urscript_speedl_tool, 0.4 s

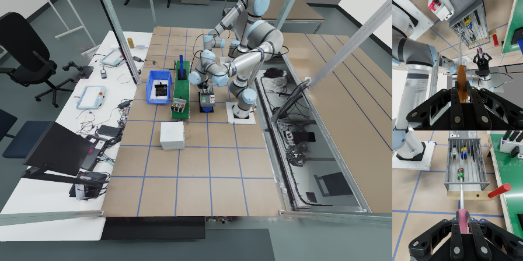R 142 908 1146, 2 90 -44, -100 -1 -5, 20. L 162 679 896, 48 42 77, -85 -1 53, 25. Camera 1032, 4 87 49, 100 -5 0

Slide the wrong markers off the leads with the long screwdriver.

speedl(in_tool([0.000, -0.011, 0.000, 0.00, 0.00, 0.00]), a=5) # right
rq_move(254) # right
speedl(in_tool([0.001, -0.017, -0.002, 0.00, 0.00, 0.00]), a=5) # left
rq_move(255) # left
